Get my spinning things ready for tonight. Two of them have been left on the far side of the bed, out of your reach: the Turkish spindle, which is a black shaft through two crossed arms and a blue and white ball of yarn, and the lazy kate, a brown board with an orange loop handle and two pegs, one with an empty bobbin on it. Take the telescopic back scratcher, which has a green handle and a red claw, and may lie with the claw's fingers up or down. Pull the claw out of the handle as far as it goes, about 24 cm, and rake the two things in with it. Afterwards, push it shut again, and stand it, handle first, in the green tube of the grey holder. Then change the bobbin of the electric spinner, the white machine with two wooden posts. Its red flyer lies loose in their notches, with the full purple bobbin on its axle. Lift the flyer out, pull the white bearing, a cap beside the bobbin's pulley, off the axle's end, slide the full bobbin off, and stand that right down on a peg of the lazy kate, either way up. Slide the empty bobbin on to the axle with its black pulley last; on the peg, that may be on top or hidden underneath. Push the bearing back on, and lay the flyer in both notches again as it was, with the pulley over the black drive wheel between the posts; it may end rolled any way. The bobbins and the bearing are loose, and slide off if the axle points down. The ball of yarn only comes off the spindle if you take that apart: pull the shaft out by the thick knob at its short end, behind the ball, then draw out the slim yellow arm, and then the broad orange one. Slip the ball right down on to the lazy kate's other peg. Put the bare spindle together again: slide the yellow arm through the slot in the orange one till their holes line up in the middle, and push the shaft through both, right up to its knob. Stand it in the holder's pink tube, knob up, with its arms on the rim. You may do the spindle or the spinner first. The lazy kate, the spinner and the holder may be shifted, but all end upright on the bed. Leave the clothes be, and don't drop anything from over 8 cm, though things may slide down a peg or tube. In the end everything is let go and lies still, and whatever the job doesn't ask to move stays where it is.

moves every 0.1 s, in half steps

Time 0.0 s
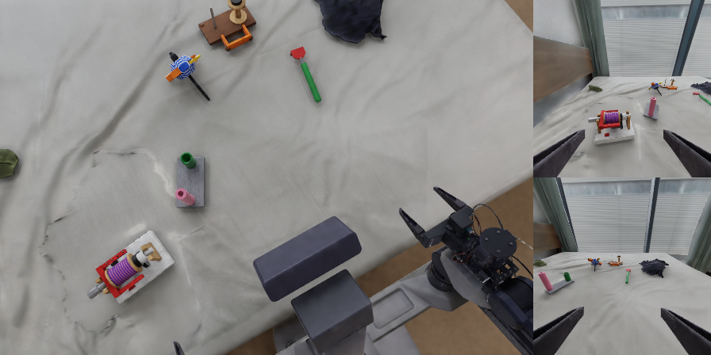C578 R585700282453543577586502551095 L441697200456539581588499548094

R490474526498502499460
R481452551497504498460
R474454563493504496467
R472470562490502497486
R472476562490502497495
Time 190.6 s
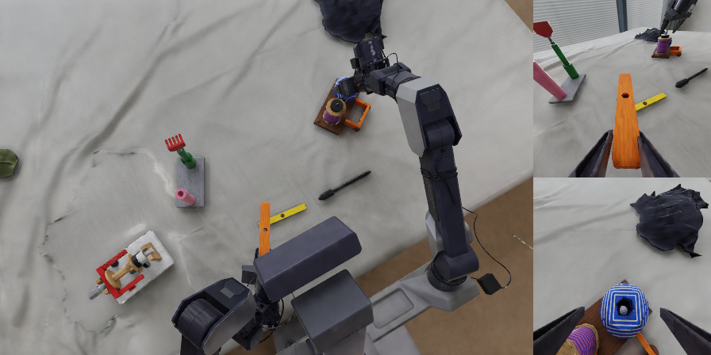C578 R561744376483591539592500540086 L496744255494569572600509500026

R478432474501484498460 L467516530504478500490
R468432466498482499463 L463518534506474501490
R476450478499488502482 L473514524503482502490
R471462470499482502493 L478512520502486501490
R462466456498472499500 L477512521504484500490
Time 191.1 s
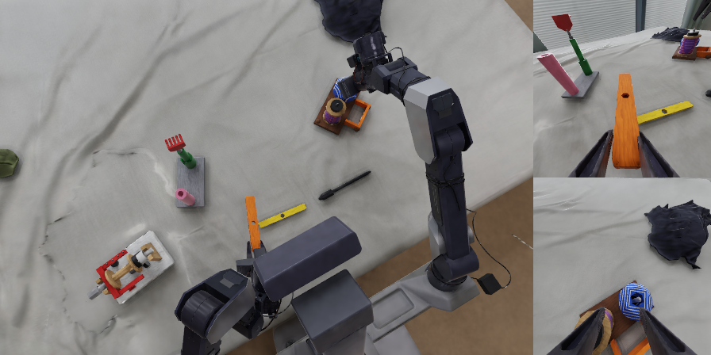C578 R555733369479591535585499553042 L490747260482567572598510516026

R460474453496474500500 L477510521504484500490
R456480451497472501500 L487508511502492501490
R456490444498468499500 L494502506
R464498450497476501500 L498500503
R463500452497474501500 L498500503
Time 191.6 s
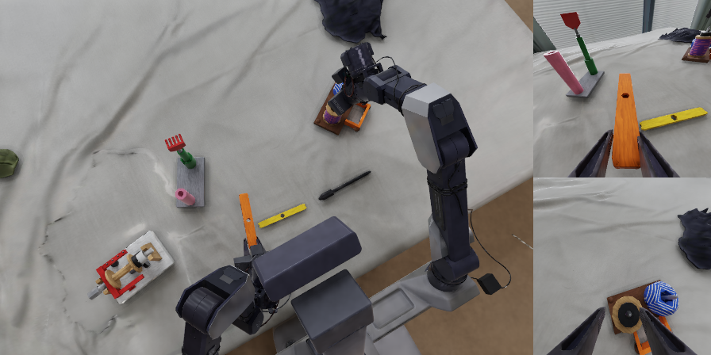C578 R546731357474593526570500571042 L488748262478566572597510521026

R458506447498468499500 L498498503
R463506452497474501500 L497498505
R465508448497474501500 L498500503
R463510443499470502500
R467510448499474502500
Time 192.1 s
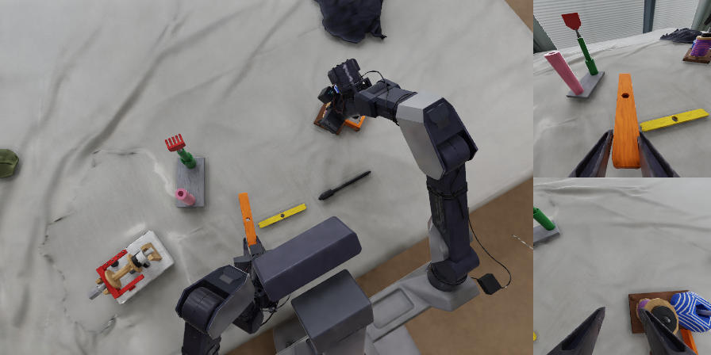C578 R538734344469593518551501586042 L488748262478566572597510521026

R471510445499474502500
R470508438499470502500
R474506444496474503500
R476504444498474503500
R479506436501470503500
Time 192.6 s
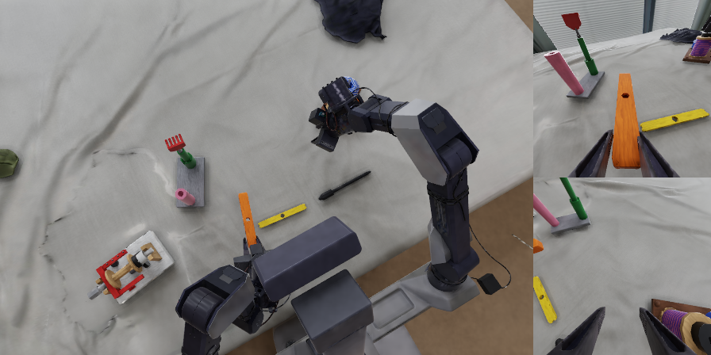C578 R532737331465593509530502595042 L488748262478566572597510521026

R480506441499474502500
R483504440498474503500
R487506433500470504500
R492504441499474502500
R491508442500474504500
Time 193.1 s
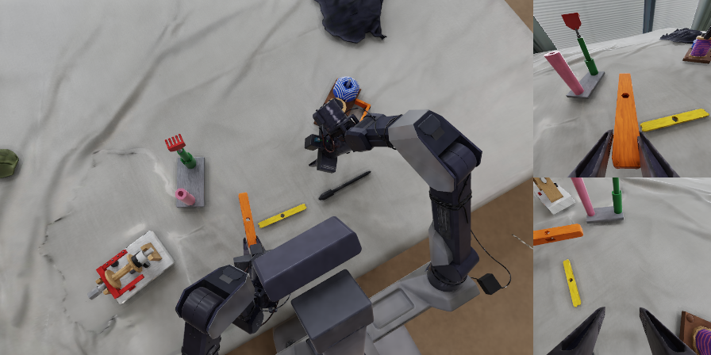C578 R529739316462593501507502600042 L488748262478566572597510521026

R489514437502470505500
R494516440498476503500
R494522440498476503500
R493530439500472504500
R495532438499474502500
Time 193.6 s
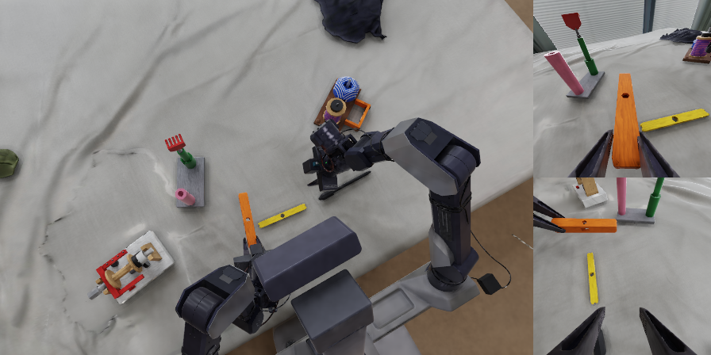C578 R527744302459591493484501599042 L488748262478566572597510521026

R497538443499476502500
R498544446499476502500
R500544450497480501500
R500538459497484501500
R499526472497488501500
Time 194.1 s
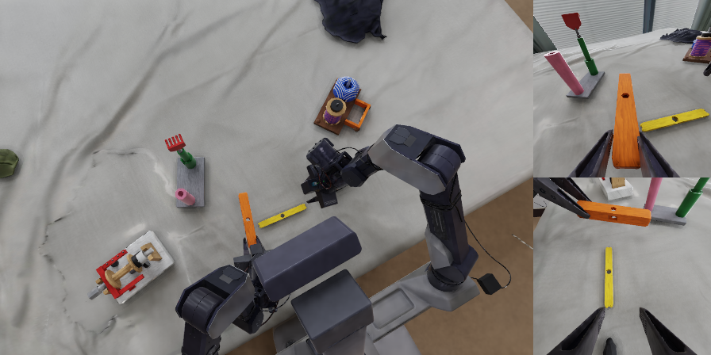C578 R527752292459590487468500595042 L488748262478566572597510521026

R501522478497492501500
R502520480499492502500
R503520481498492499500
R502518483498494499500
R500516484499494502500
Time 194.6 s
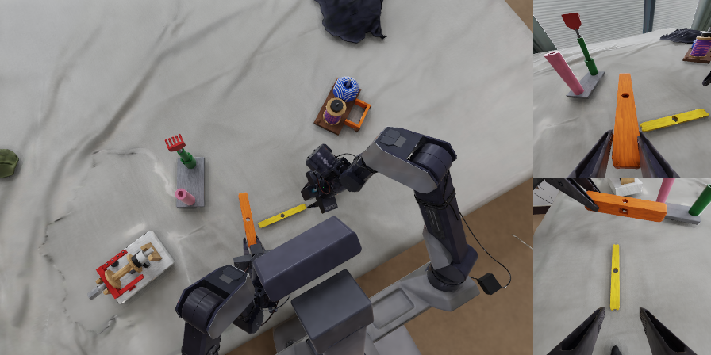C578 R527756289459590485463499593042 L488748262478566572597510521026

R502516485499494502500
R502516485498494499500
R501512487
R500508491
R501504494
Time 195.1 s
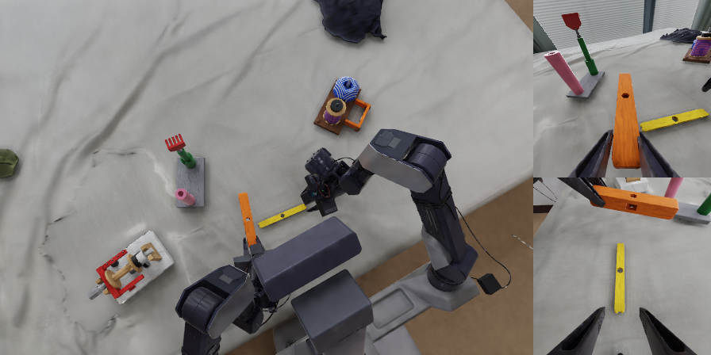C578 R527758287460590483461500592042 L488748262478566572597510521026

R502504497
R500504496
R499502497
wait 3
R494518494
R489534491
R493528492
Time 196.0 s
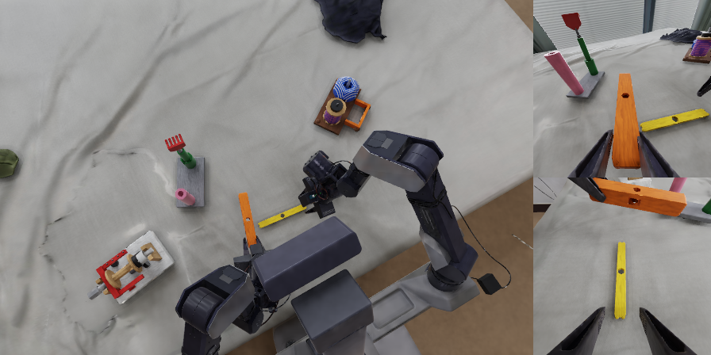C578 R526761285460590482460500592042 L488748262478566572597510521026

R496526491
R491524495
R490524497503500499500
R496520495
R495516497
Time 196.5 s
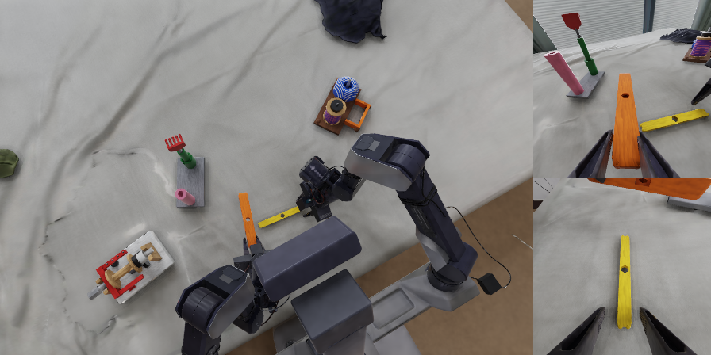C578 R524766284461590483459500591042 L488748262478566572597510521026

R494514499
R494516499
R495516497
R495514497
R497510498
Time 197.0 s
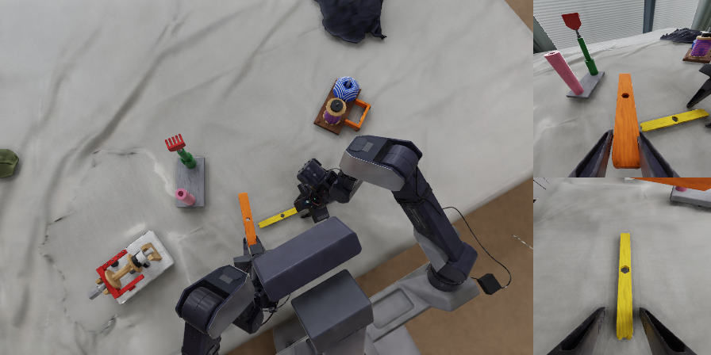C578 R523769283460590483460499591042 L488748262478566572597510521026

R497508501501502498460
R500508500499502497460
R503506504502502497472
R502504505502502497483
R503504504501502498483
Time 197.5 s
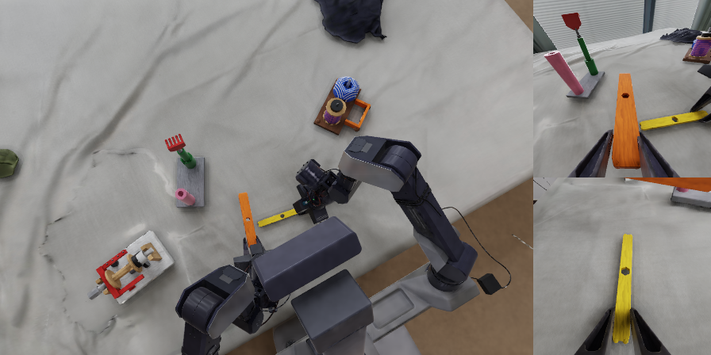C578 R523769283460590483459500591017 L488748262478566572597510521026

R503504504501502498483
R503506504
R503504504
R503506502
R503504502
R503504502
R502504501
R502504501
R502504501
R502504501
R502504501
R502504501
R502504501
R502504501
R504474500499502502490
R507444499498504503490
R513420501495512513490
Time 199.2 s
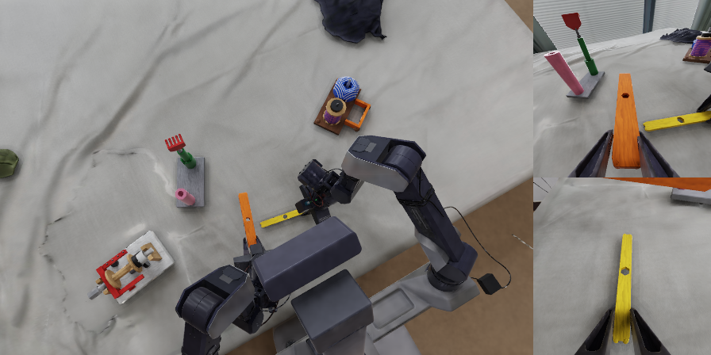C578 R525766282461590482462502593017 L488748262478566572597510521026

R511404509494520524490
R499422506496518520490
R484442505498512515490
R481464501499504511490
R489480496499500506490
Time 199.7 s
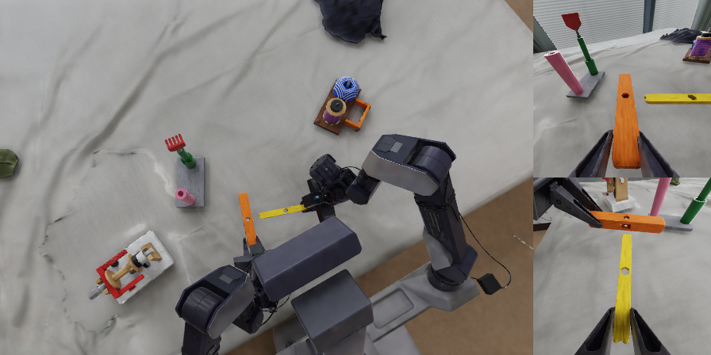C578 R525754283450585485473501596017 L488748262478566572597510521026

R495486497
R495488497
R495488497
R494488499
R496490500
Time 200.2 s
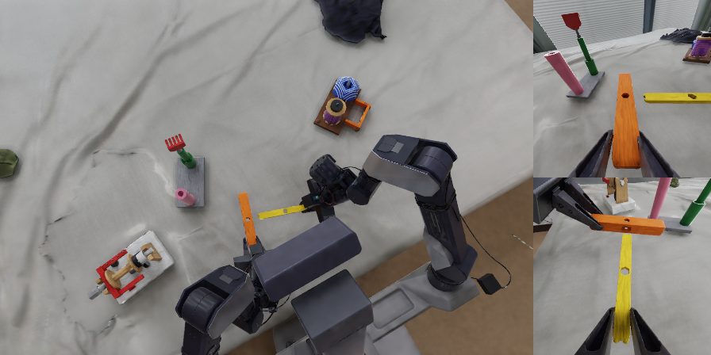C578 R524753283449585485473501596017 L488748262478566572597510521026

R498494499
hold
hold
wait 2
R496500495501500498490
R490500492500500496490
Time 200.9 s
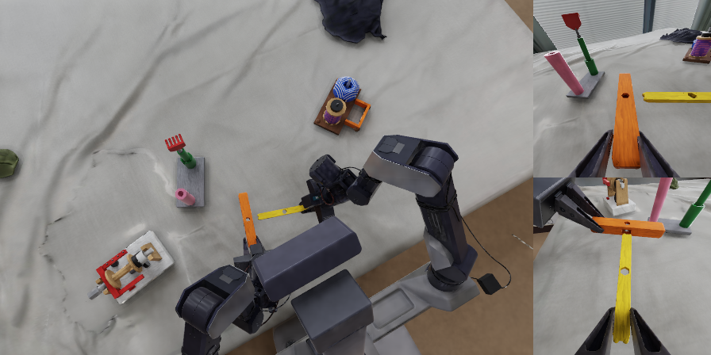C578 R524753282449585484473502596017 L488748262478566572597510521026

R489500491
R492500498
hold
hold
hold
R499502502504502497490
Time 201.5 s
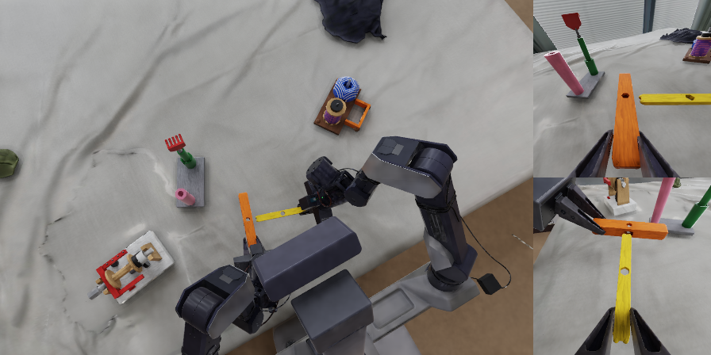C578 R522752281450585485473502596017 L488748262478566572597510521026

R498504503504504497490
hold
hold
hold
hold
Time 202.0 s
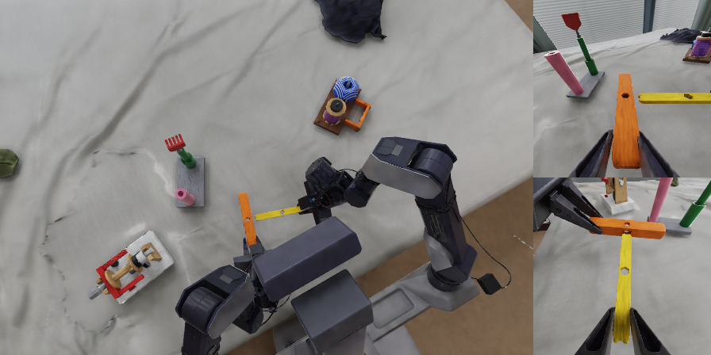C578 R522752282450586486474501597017 L488748262478566572597510521026

hold
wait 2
R497502498
R495502497
R495502497
hold
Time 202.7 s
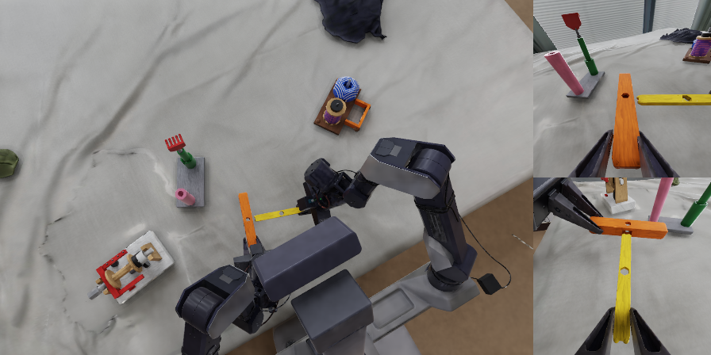C578 R521753281451586486474501597017 L488748262478566572597510521026

R493500501
R487498499
R483498498
R484498496
R486500497
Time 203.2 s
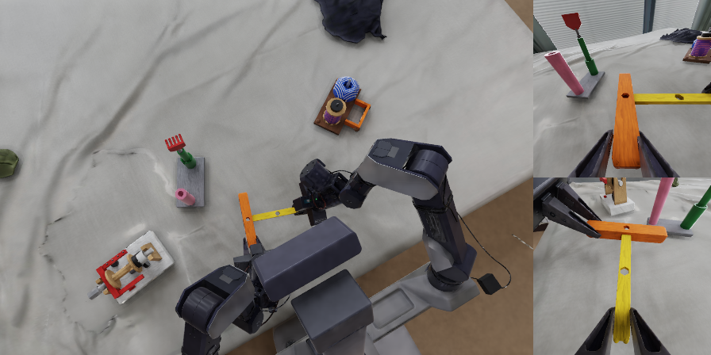C578 R518752281450586487475500597017 L488748262478566572597510521026

R486498497
R490498497
R496500500
hold
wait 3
R473496494
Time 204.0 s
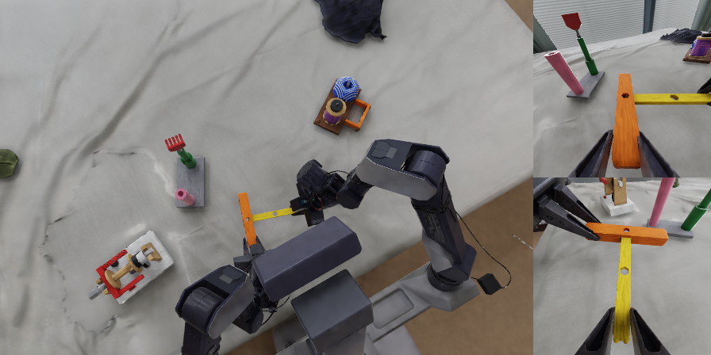C578 R516752280451586487475501597017 L488748262478566572597510521026

R449494488
R457496490
R463498489
R462496490
R460496489
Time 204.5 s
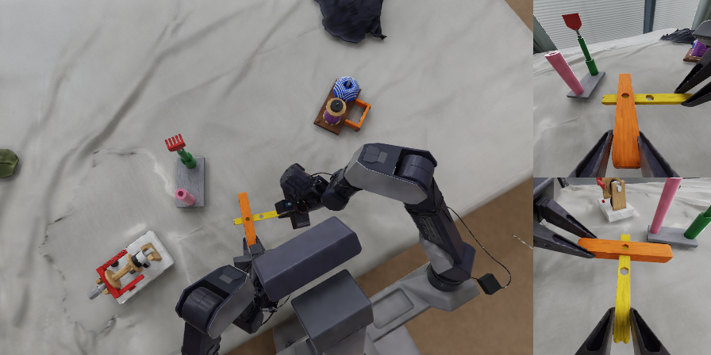C578 R506751278450586487475500597017 L488748262478566572597510521026

R473498492
R477498492
R481498494
R482498495
R484498496
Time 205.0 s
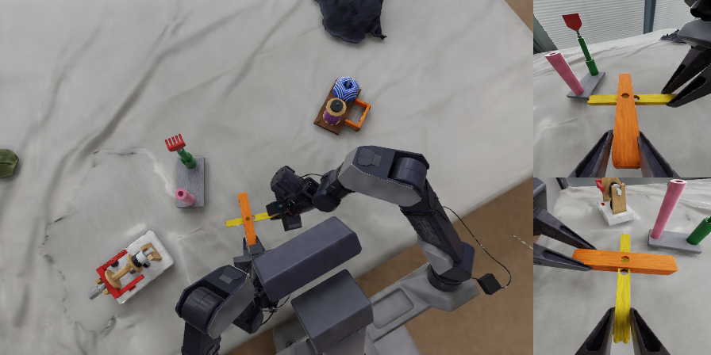C578 R501750277450586487474500597017 L488748262478565572597510522026

R484498496
R482498495
R484500496498502499490
R490500497
hold
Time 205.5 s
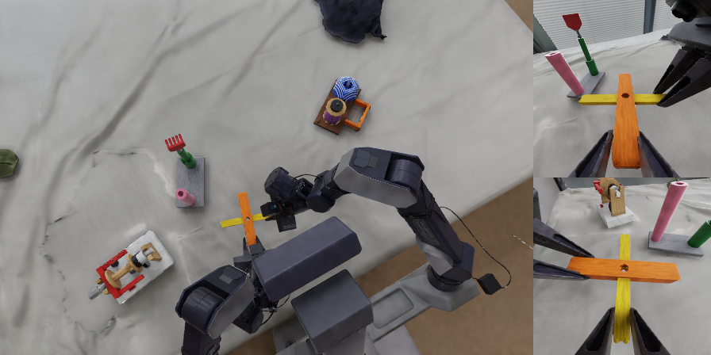C578 R498750277450586486475501597017 L488748262477565572597510522026

hold
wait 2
R501500498500500500518
R501500498500500500518
R500500500500500500514
hold
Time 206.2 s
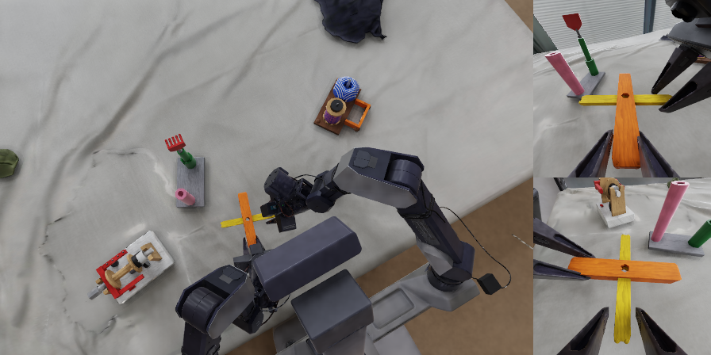C578 R498750276451586486475501597033 L488748262477565572597510522026

hold
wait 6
R521480507502498497500
R543460513503496495500
R530462512
R537476525506498494508
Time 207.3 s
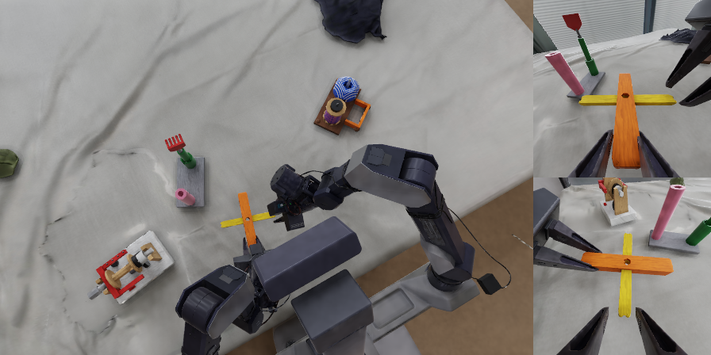C578 R504746277454588486473501596035 L488748262477565572597510522026

R558494527509494484508
R563502526506494481505
R561504527508492482500 L500480512501504494490
R563512530509492480500 L499462522503510490490
R557514525507494483500 L493452528508506490490
